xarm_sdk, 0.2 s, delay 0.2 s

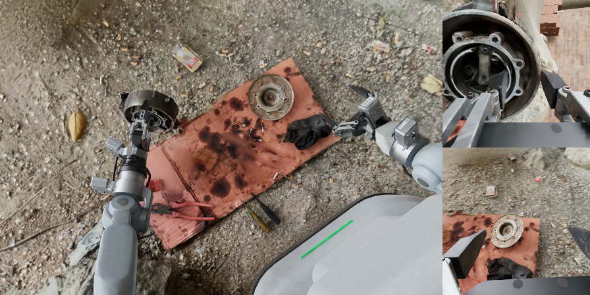R 308 -220 255, 82 10 -56, 12 -99 1, 101. L 576 176 210, 70 -64 -31, 22 -21 95, 40. Camera 281 149 1283, 9 -7 -99, -58 -81 0
right.set_servo_cartesian([307.6, -219.9, 254.9, 178.9, -55.7, 8.1])
right.set_gripper_position(850)
left.set_servo_cartesian([576.2, 175.5, 210.1, 107.8, -0.2, 47.7])
left.set_gripper_position(334)

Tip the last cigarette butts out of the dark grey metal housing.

left.set_servo_cartesian([623.3, 175.2, 231.7, 106.4, -0.1, 55.9])
left.set_gripper_position(0)
